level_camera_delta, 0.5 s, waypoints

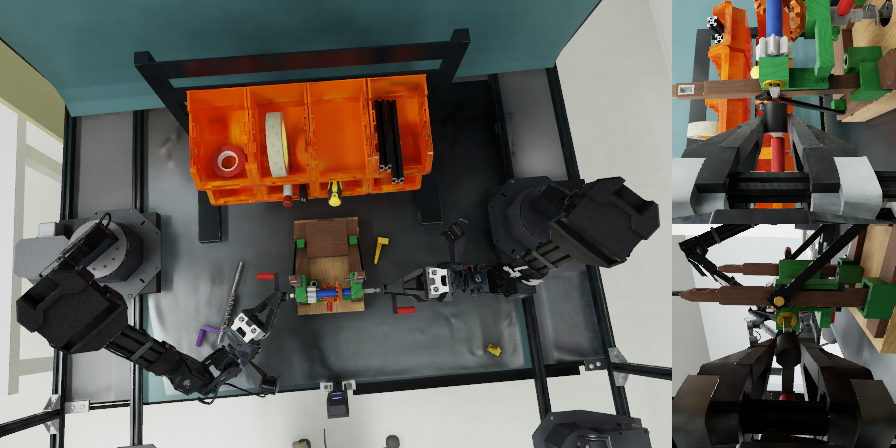R 108 902 77, -100 1 -6, 1 100 0, 18. L -117 901 59, 66 0 75, -1 100 2, 17. Camera 1043, 0 98 22, 100 0 0

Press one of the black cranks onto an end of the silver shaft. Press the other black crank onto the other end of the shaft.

R497499498499499499482 L503498500499500499483
